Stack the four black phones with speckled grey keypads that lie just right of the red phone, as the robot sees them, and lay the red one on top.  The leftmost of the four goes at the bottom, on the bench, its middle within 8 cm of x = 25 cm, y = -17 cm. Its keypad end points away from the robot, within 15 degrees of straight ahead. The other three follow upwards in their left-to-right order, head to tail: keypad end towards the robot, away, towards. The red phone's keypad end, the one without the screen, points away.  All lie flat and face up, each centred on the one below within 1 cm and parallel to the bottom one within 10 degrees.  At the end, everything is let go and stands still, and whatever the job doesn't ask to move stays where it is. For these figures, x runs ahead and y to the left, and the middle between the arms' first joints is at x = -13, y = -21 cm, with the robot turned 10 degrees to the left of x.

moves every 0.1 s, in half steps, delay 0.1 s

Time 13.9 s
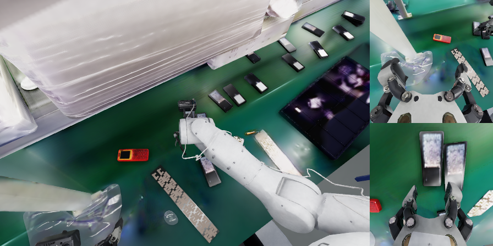C566 R514691324497593537600499509072e577633252 L447645240477556580596501527121e515635137

R496498502
hold
hold
R496502500
R494506499
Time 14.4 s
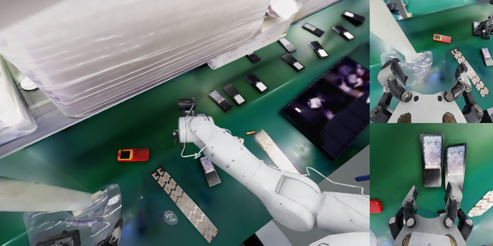C566 R513691324497593537600500508072e576632252 L447645240477556580596501527121e515635137

R495510497
R495508497
R497508498
R498510499
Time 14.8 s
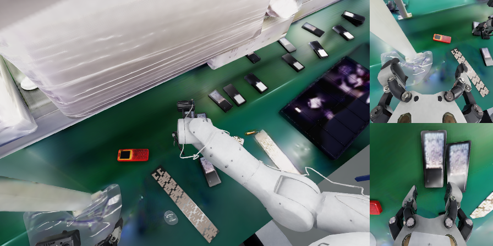C566 R512693324497593537600500508072e575632252 L447645240477556580596501527121e515635137

R500512500
R500508500
R500508500
R500510500
